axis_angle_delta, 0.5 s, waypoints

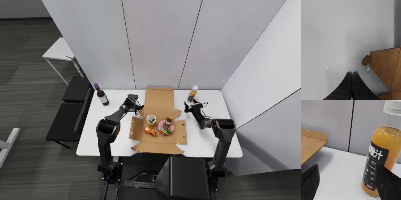R 496 -237 114, 94 29 -16, 31 -95 7, 67. L 435 204 89, 32 2 -95, -5 -100 -4, 0. Camera -83 47 1022, 55 3 -84, 3 -100 -1

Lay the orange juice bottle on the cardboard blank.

right position: 1.7 -2.7 -0.7; rotation: 0.30 -0.07 -0.95 9.7; gripper: 8.5
left position: 0.5 0.5 1.0; rotation: 0.35 -0.60 0.72 1.0
